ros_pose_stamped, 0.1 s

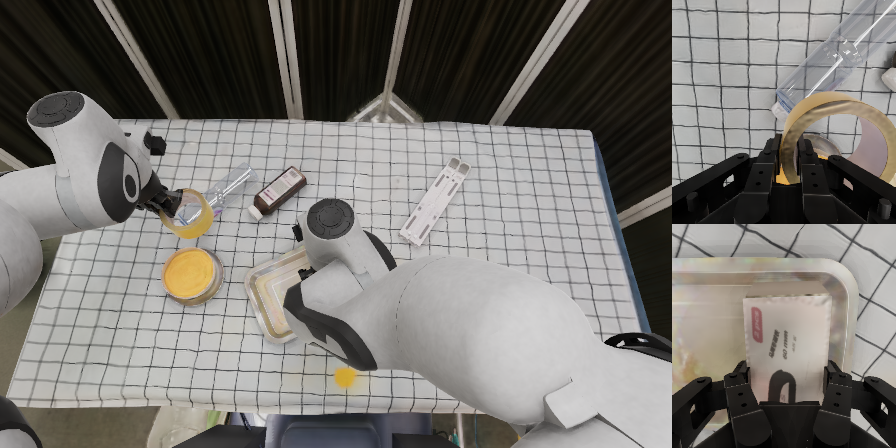R 436 14 50, 0 0 -100, 47 -88 0, 53. L 529 367 150, 0 0 -100, 3 -100 0, 13. Camera 235 3 863, 37 0 -93, 4 -100 1
right_pose: {position: {x: 0.4361, y: 0.0138, z: 0.0497}, orientation: {x: -0.970, y: -0.243, z: -0.002, w: 0.000}}
right_gripper: {position: 0.0530}
left_pose: {position: {x: 0.5287, y: 0.3671, z: 0.1502}, orientation: {x: -1.000, y: -0.015, z: -0.001, w: 0.000}}
left_gripper: {position: 0.0129}

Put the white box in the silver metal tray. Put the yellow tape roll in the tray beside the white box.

right_pose: {position: {x: 0.4363, y: 0.0136, z: 0.0497}, orientation: {x: -0.970, y: -0.243, z: -0.002, w: 0.001}}
right_gripper: {position: 0.0128}
left_pose: {position: {x: 0.5287, y: 0.3673, z: 0.1502}, orientation: {x: -1.000, y: -0.014, z: -0.001, w: 0.001}}
left_gripper: {position: 0.0003}
